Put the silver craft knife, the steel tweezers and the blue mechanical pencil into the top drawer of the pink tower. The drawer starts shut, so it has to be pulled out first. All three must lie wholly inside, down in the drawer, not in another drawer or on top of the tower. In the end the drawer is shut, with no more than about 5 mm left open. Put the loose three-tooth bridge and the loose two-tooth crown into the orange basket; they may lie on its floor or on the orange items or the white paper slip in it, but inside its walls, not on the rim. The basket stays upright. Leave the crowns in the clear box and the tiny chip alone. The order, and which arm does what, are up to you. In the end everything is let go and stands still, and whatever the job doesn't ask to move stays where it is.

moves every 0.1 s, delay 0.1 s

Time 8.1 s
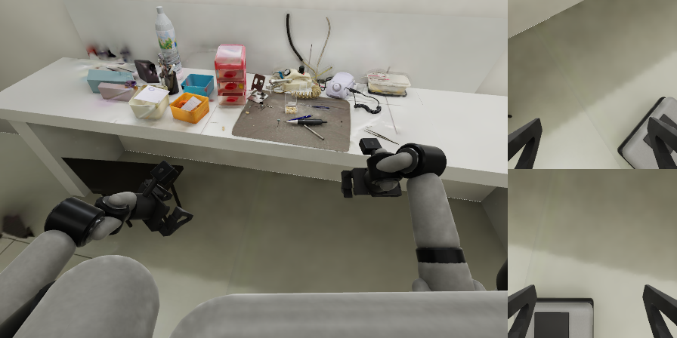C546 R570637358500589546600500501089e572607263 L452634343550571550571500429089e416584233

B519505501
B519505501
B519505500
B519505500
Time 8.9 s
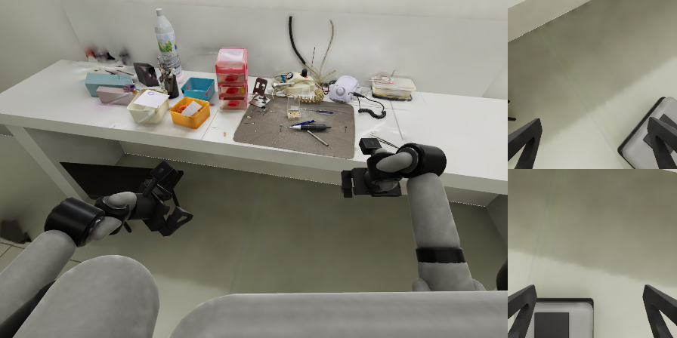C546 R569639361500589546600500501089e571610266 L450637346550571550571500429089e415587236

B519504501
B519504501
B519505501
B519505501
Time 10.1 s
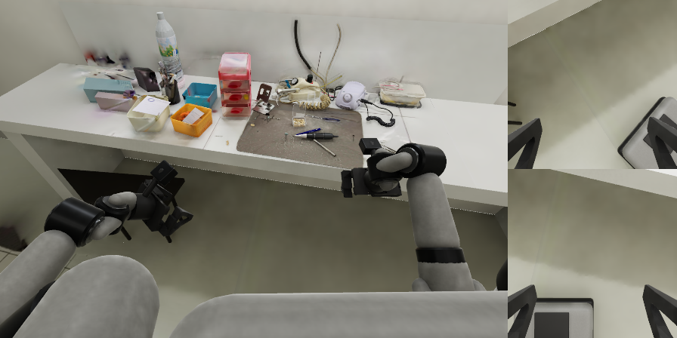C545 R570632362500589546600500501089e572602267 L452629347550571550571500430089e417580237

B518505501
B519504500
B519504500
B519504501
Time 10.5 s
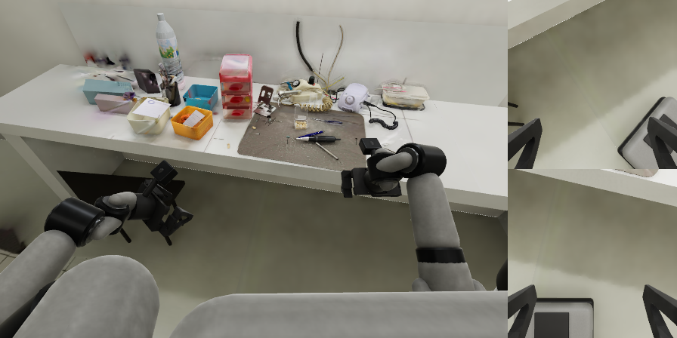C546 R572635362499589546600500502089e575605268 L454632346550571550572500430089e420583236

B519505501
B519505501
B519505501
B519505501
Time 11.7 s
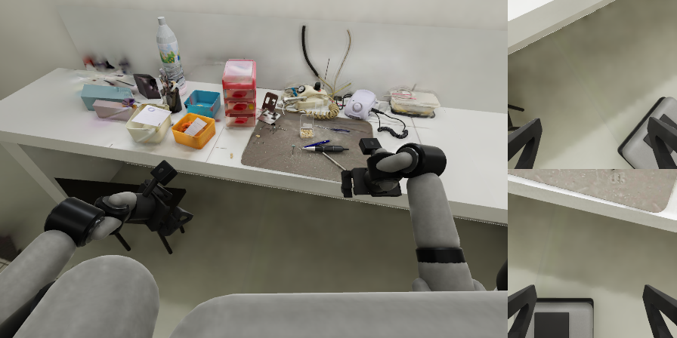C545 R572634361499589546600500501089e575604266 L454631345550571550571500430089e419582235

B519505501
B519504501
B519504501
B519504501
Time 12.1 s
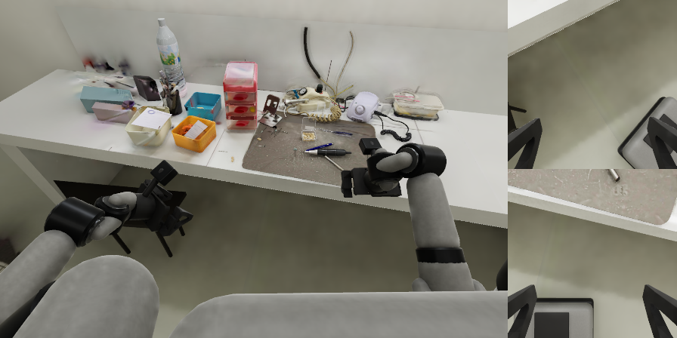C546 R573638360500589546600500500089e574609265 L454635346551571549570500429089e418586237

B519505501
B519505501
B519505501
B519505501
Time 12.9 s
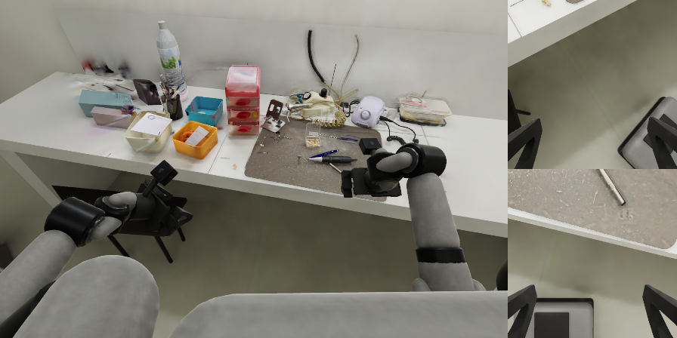C546 R572632362500589546600500501089e574603267 L453630347550571550571500430089e418580237

B519505501
B519505501
B519505501
B519504501
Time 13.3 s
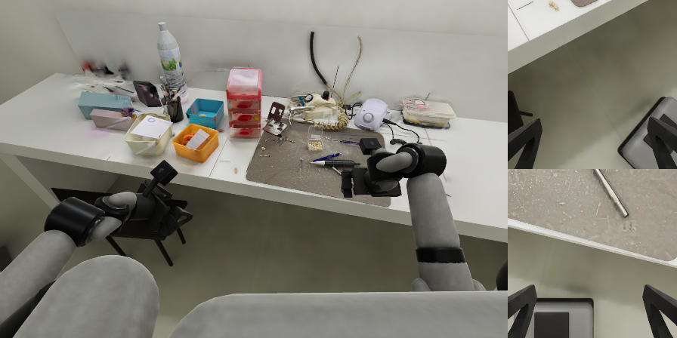C545 R574633363499589546600500502089e577603268 L455630346549571551572500431089e422581235

B519504501
B519504501
B519505501
B519505501
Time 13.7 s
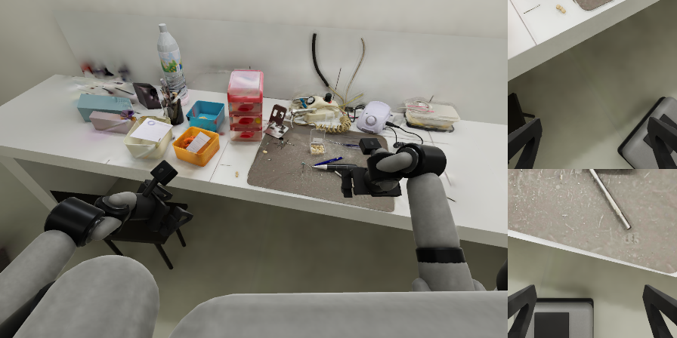C546 R573633360499589546600500502089e576604265 L455631344550571550571500430089e421581234

B519505501
B519505500
B518505500
B518505501
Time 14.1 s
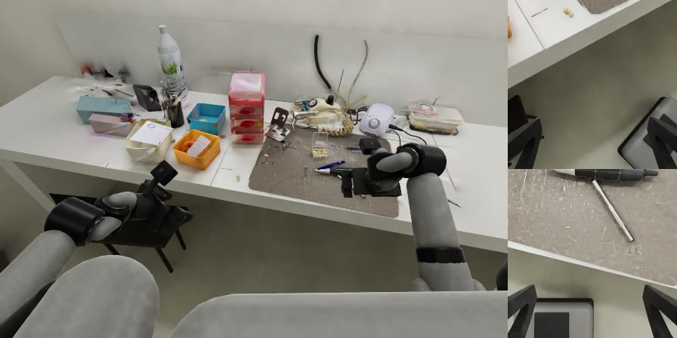C546 R571635360500589546600500501089e573605265 L453632345550571550571500430089e417583235

B518505501
B519505501
B519505501
B519505501
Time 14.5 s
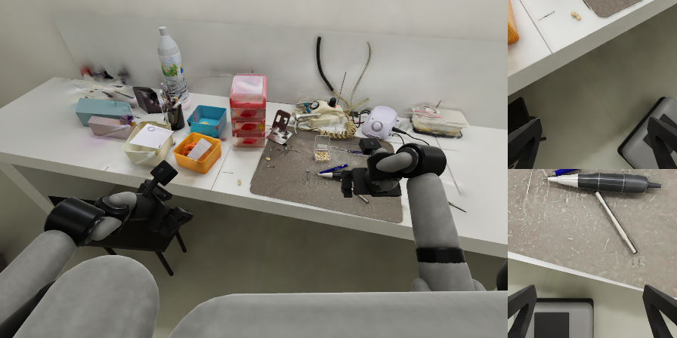C546 R567635357499589546600500501089e569605262 L448632341550571550571500430089e413582231

B519505501
B519505501
B519504501
B519504501
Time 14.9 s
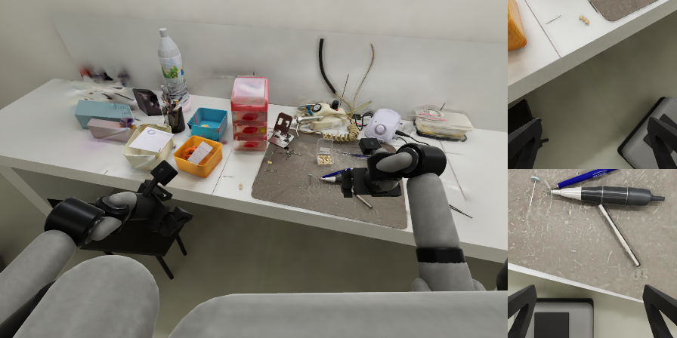C546 R575631359500589546600500501089e577602264 L456628344550571550571500429089e421579234

B519504501
B519505501
B519505500
B519505501
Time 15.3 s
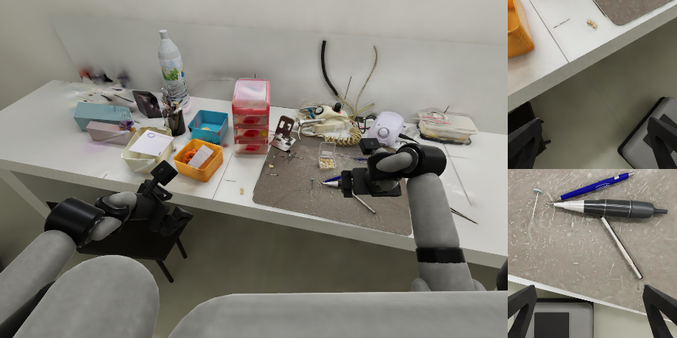C546 R567635362499589546600500502089e570605267 L449632345549571551572500430089e415582235

B518505501
B518505501
B518505501
B519505501
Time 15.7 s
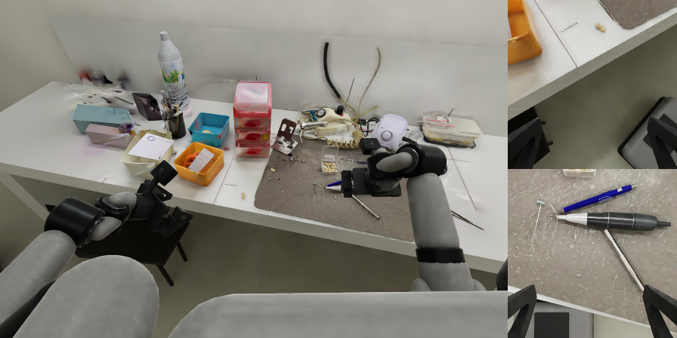C546 R573633357500589546600500501089e575604262 L454631342550571550571500430089e419581232

B519505501
B519505501
B519505500
B519505500
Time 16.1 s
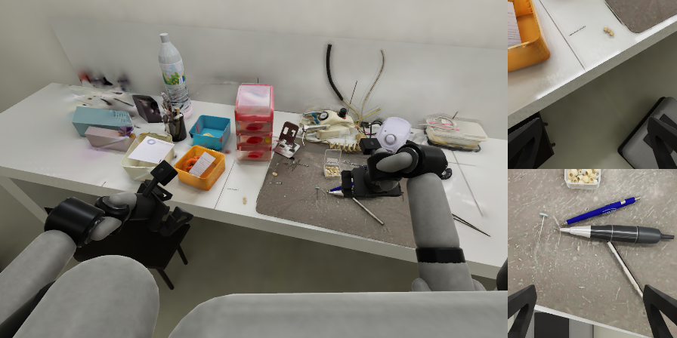C546 R571635360500589546600500501089e573606266 L453632345550571550571500429089e417583236

B519504501
B519504501
B519504501
B519505501
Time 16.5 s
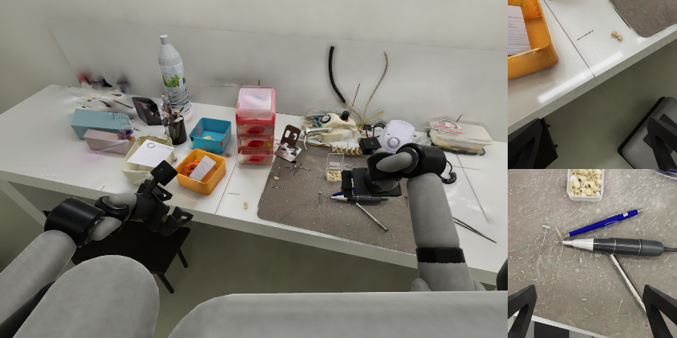C546 R568634360499589546600500502089e571604266 L450631344550571550571500430089e415582234

B519505501
B519505501
B519505501
B518505501
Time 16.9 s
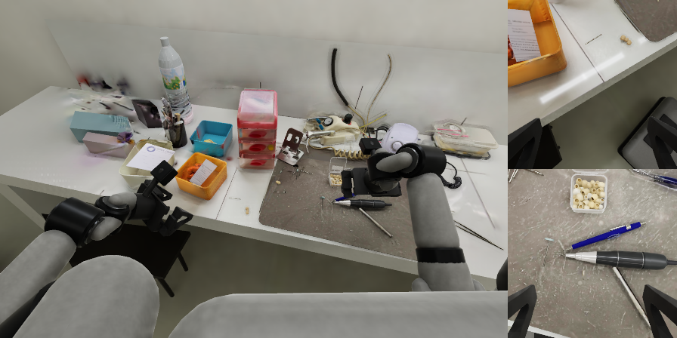C546 R571638360500589546600500501089e574608265 L453635345550571550571500430089e418585235

B518505501
B518505501
B519505501
B519505500
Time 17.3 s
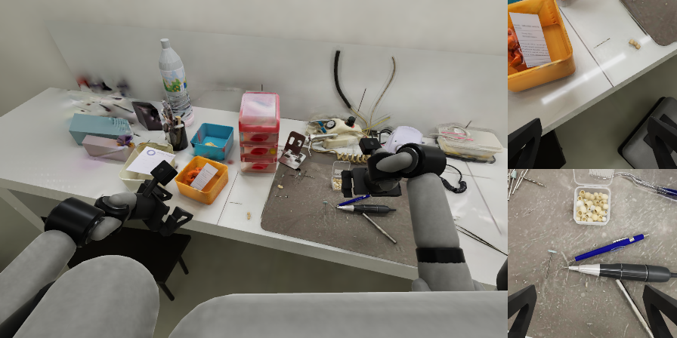C546 R569636363499589546600500503089e573606268 L451633346549571551572500431089e418583235

B519505501
B519505501
B519504501
B519504501
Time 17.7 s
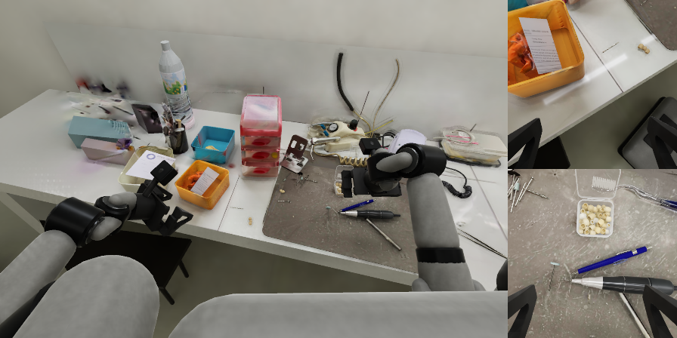C545 R567632363500589546600500501089e569603268 L449630348550571550571500429089e414580238

B519504501
B519505500
B519505501
B519505501
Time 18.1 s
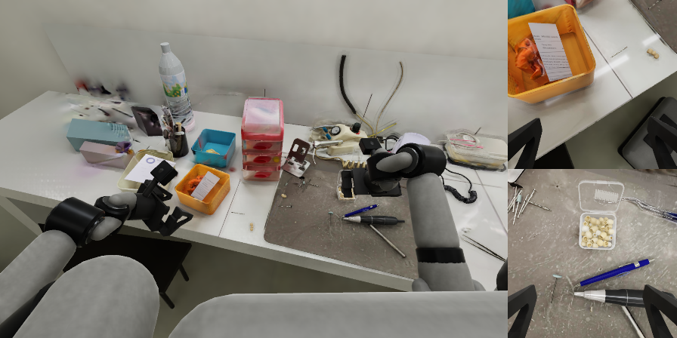C547 R571637356500589546600500501089e573607261 L453634341550571550571500429089e417584231

B519505501
B519505501
B518505501
B518505501
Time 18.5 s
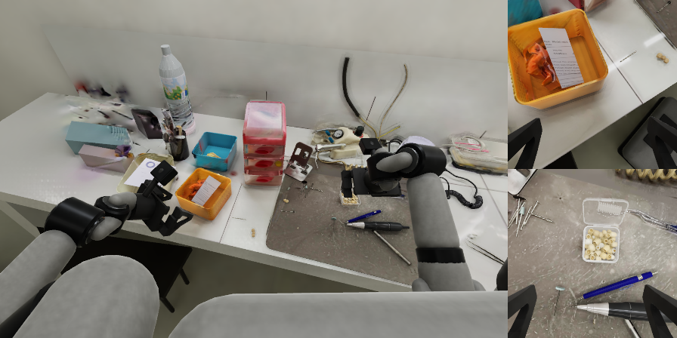C546 R572635358500589546600500500089e573606264 L453633345551571549570500429089e417583235

B518505501
B519505501
B519505501
B514504500
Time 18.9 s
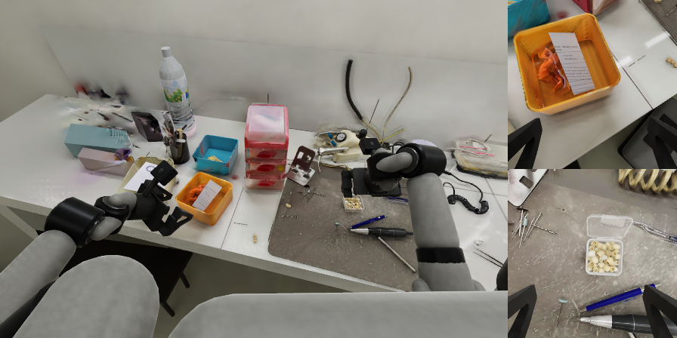C546 R571635357500589546600500500089e572605262 L452632344551571549570500429089e416583234

B509503500
B505502500
hold
hold
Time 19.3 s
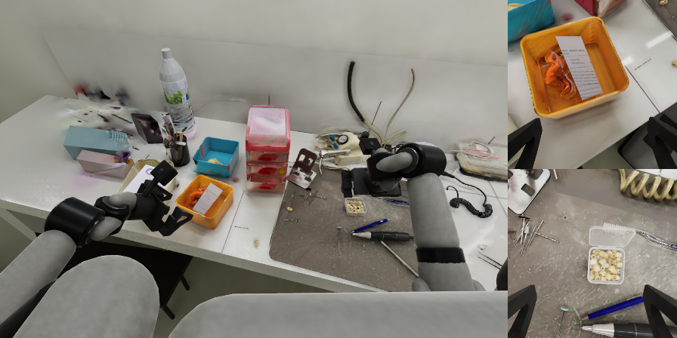C546 R573635354499589546600500501089e575605259 L454632338550571550571500430089e420583228

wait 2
R498499500500500501500e500499499
R493500503502499503500e500499499
R485501506503498505500e500500498
R474502509505496508500e499500498
R466501511506495511500e498501497
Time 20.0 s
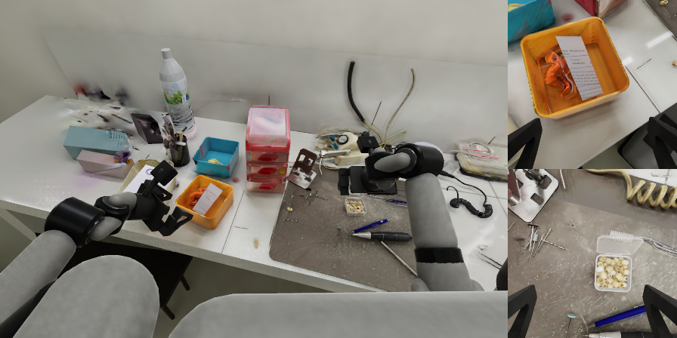C545 R567632363496587550600504502089e572603265 L452630345550571550571500429089e417580235

R460501511507495514500e498501496
R454500511508495516500e498501495
R449498510508495518500e497502494
R447496509509495520500e497502494
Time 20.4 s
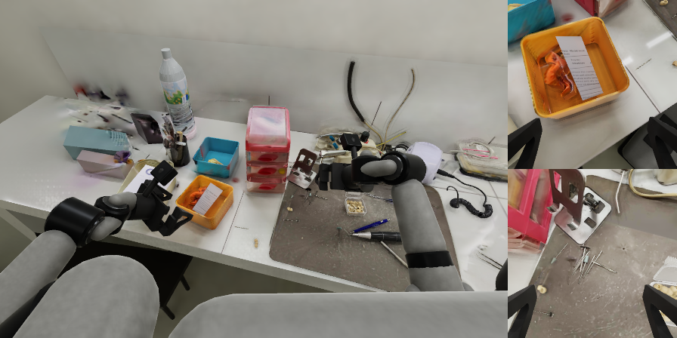C545 R550632368476577559597522510089e571604264 L452630345550571550571500429089e417580235

R445492509510496522500e497502493
R444489506509496523500e496502493
R446486504509497524500e496502493
R448481503509498526500e496502492
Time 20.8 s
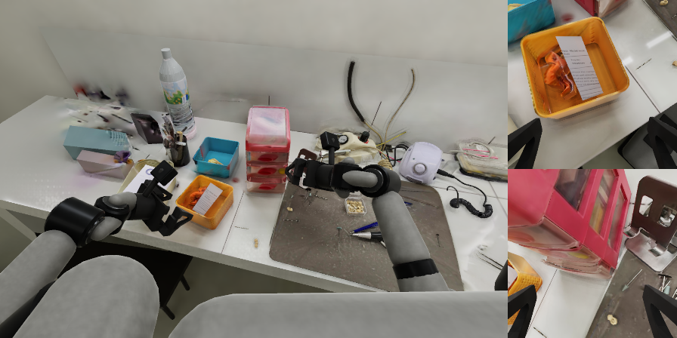C545 R528628372452557567585549520089e570605262 L452630345550571550571500429089e417580235

R451480500509499527500e496502492
R457479498508501527500e496502491
R463479496507503526500e496502491
R470479496506505526500e496502491
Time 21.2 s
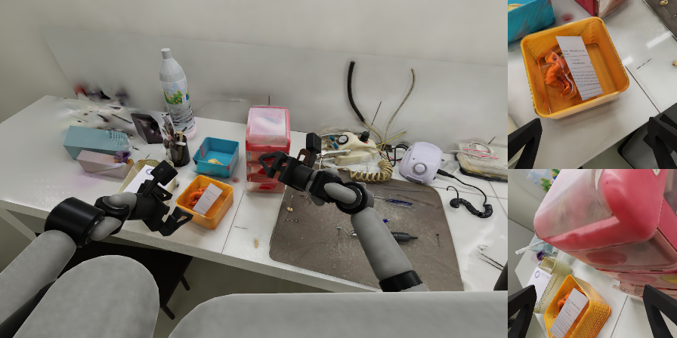C545 R509619373437525573562574527089e568606259 L452630345550571550571500429089e417580235

R477481496505506526500e496501491
R484484495504507524500e496501491
R491488494503509523500e496501490
R495491494502510522500e496501490
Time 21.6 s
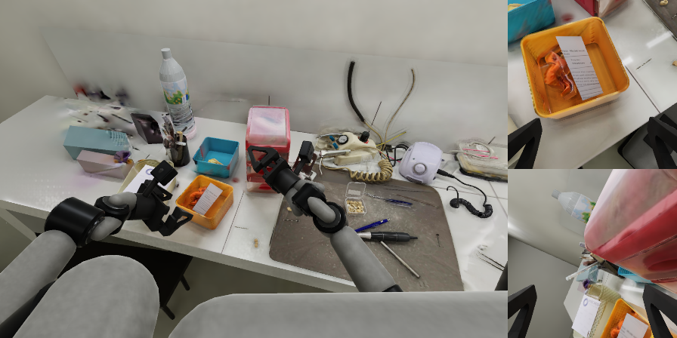C545 R500610372441497581535589529089e566607255 L452630345550571550571500429089e417580235

R500497493501511520500e496501491
R504501492500511517500e497500491
R507504491499511515500e497500491
R509508490498512514500e497500492
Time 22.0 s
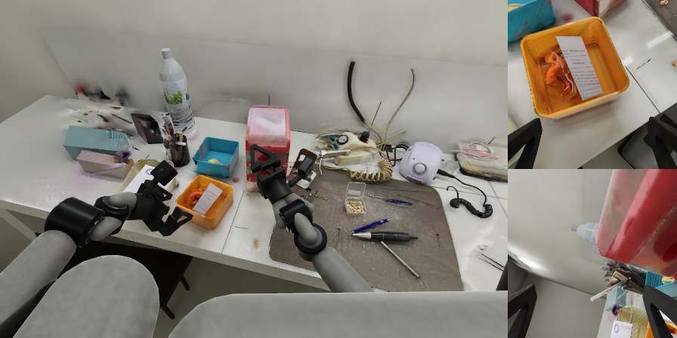C545 R500609370458482589514596526089e564608252 L452630345550571550571500429089e417580235

R509511489498512512500e497500492
R509512489497511509500e497500493
R510512489497510508500e498500493
R509511490498509507500e498499494
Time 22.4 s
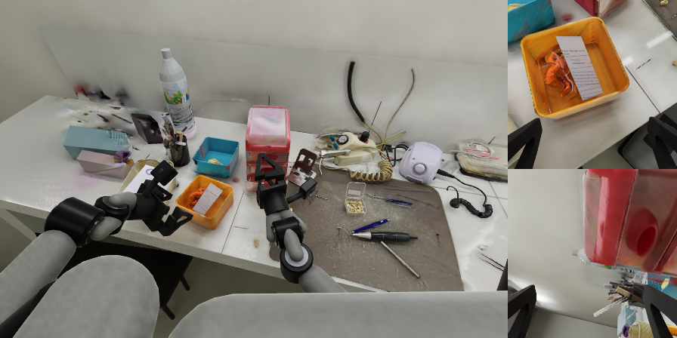C545 R504613366477480595503598521089e563608249 L452630345550571550571500429089e417580235

R507512490498507505500e499499495
R506509491498506503500e499499496
R505505493499504502500e500499497
R503504496499502502500e500499498
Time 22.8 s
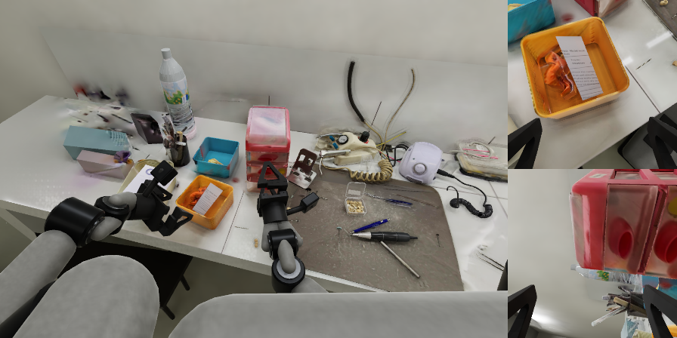C545 R507617362488482598499598518089e562608248 L452630345550571550571500429089e417580235

R501503498e500499498
hold
hold
hold
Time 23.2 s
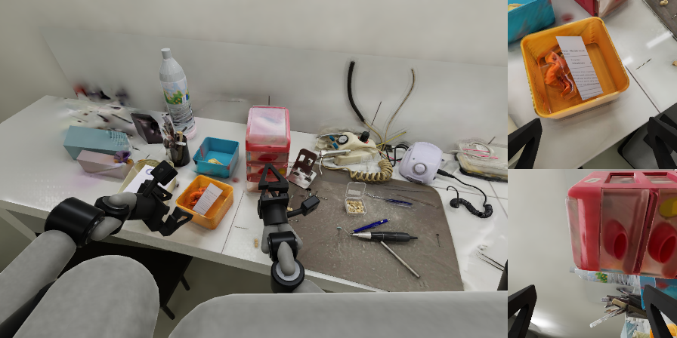C545 R508618362489483598499598517089e562608247 L452630345550571550571500429089e417580235

hold
R502500509
R504501518
R504499517501499500500
R504494518
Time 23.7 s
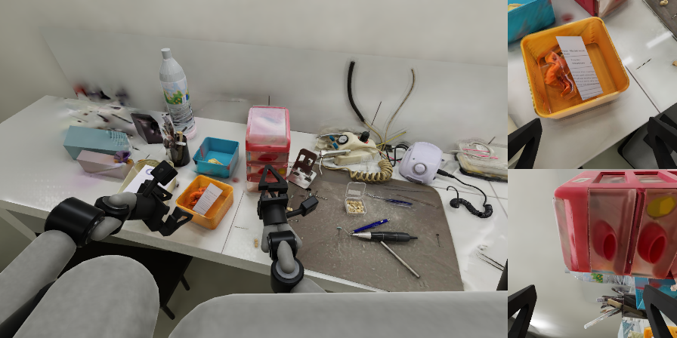C545 R508620364489484598498599516089e562608249 L452630345550571550571500429089e417580235

R502498515
R503499515
R503496513501499500500
R502496509
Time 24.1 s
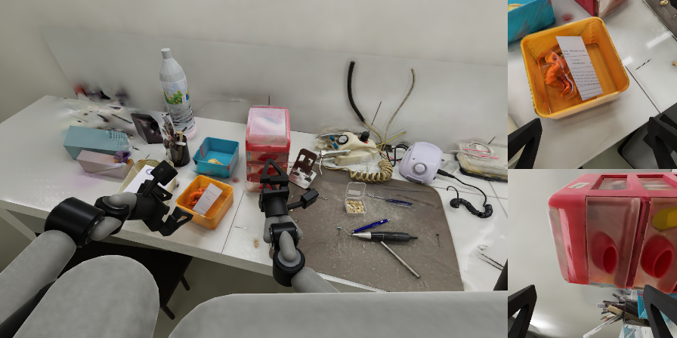C545 R508621369488484598498599516089e561608253 L452630345550571550571500429089e417580235

R503497508
R502499509
R502499510
R502498510
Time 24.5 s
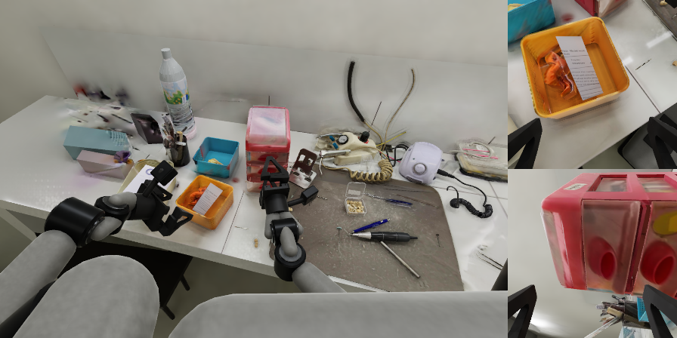C545 R509621372488484598498599516089e561607254 L452630345550571550571500429089e417580235

R502498508
R502497505
R501497503
R501497503
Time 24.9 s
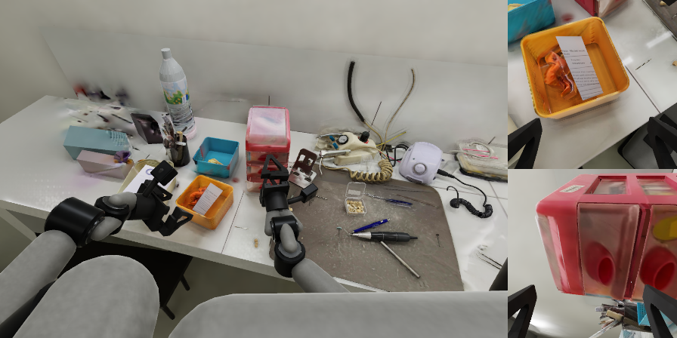C545 R509621374488483598498599517089e560607256 L452630345550571550571500429089e417580235

R501497503
R502496503
R501497502
R501498501
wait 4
R501497508
R501494516500501500500
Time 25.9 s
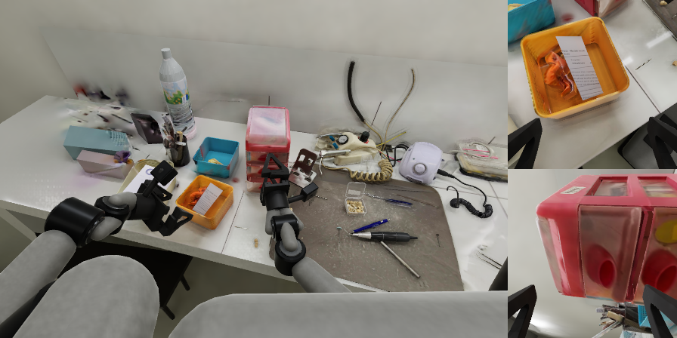C545 R509621375487483598498599517089e560607257 L452630345550571550571500429089e417580235

R501494516
R499497511
R500501507
R501502506
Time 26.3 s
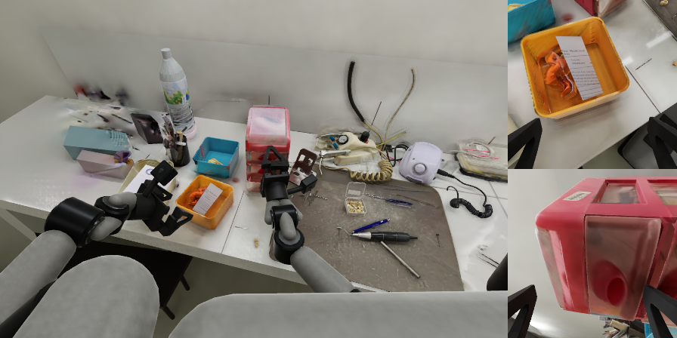C545 R510619380488482598498598518089e558606261 L452630345550571550571500429089e417580235

R501499506
R499499505
R499495503
R500491501
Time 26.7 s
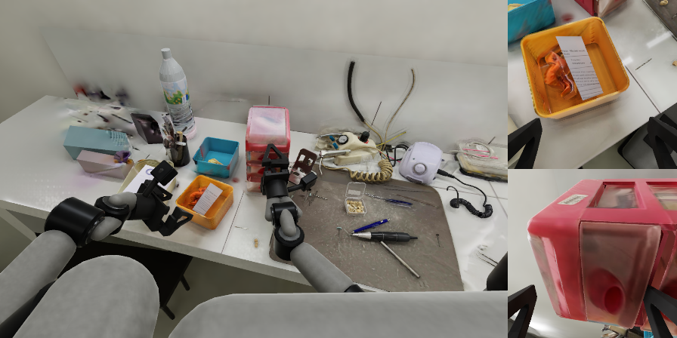C545 R510619382488482598498598518089e558606262 L452630345550571550571500429089e417580235

R500493498
R499492496
R498492491
R498493487
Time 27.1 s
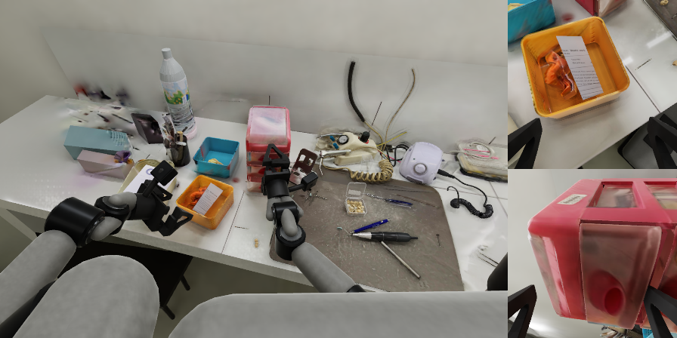C545 R510619381488484598498599515089e559606261 L452630345550571550571500429089e417580235

R497493476
R497493469
R496493465
R496493466
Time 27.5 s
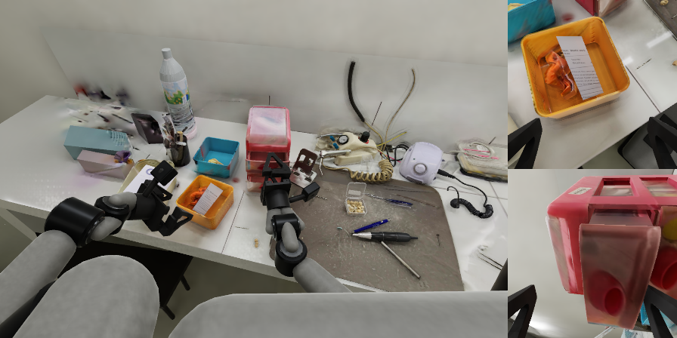C545 R510619371488485598498599515089e562607254 L452630345550571550571500429089e417580235

R496493465
R496493465
R497493472
R497493479
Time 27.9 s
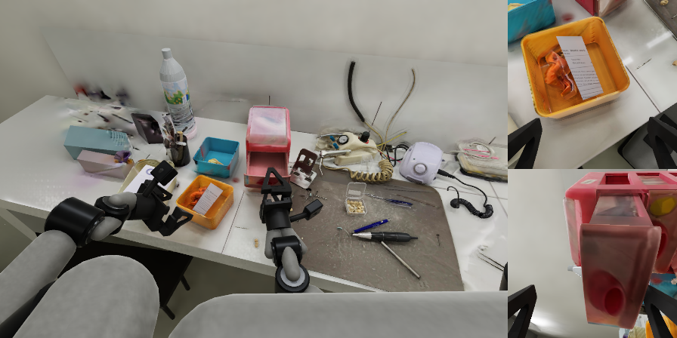C545 R509619358488485598498599515089e565608245 L452630345550571550571500429089e417580235

R498495486
R498496490
R498503494
R498509496
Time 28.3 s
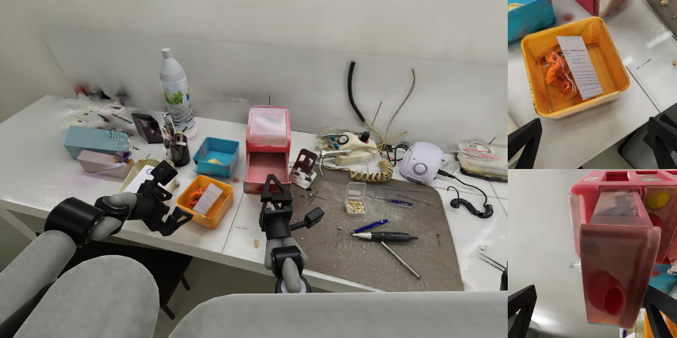C545 R508619353488484598498599516089e566608241 L452630345550571550571500429089e417580235

R499510496
R499510496
R499507489
R499504490e504498497 Le500499500
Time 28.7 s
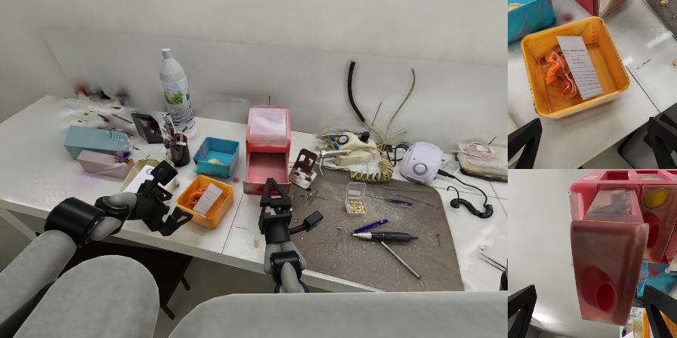C545 R508621352488482598498598518089e565608240 L452630345550571550571500429089e417580235

R499502488
R498500488
R499498492500500500460e505498500 Le500499500
R499498491500500500460
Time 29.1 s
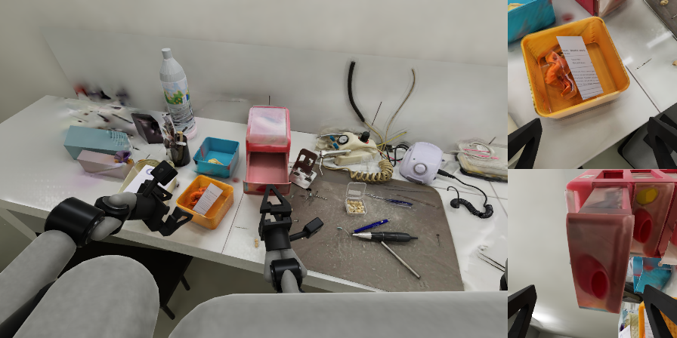C545 R508623349488483598498598517081e566608239 L452630345550571550571500429089e417580235

R498498490499500500462
R500497494500501500482e505497501 Le500499500
R498498493
R499499495e507497504 Le500499500
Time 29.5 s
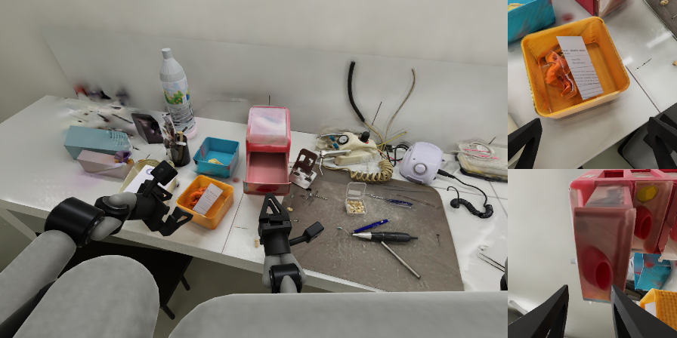C545 R507622346489483598497599517035e568607238 L452630345550571550571500429089e417580235

R500499494
R499498493
R500499494e505497501 Le500499500
R499498493
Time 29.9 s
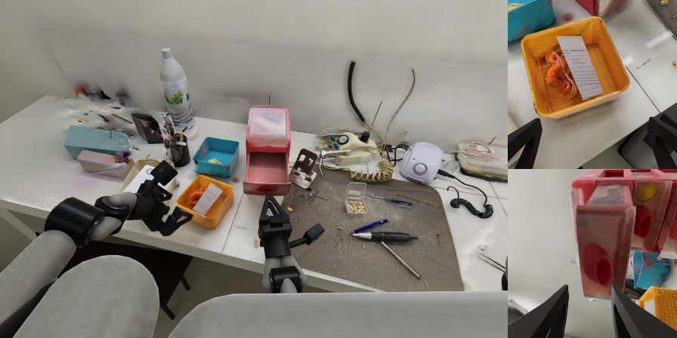C545 R508622345489483598498599517035e570606239 L452630345550571550571500429089e417580235

R499497494
R500498496
R499499497
R499498497
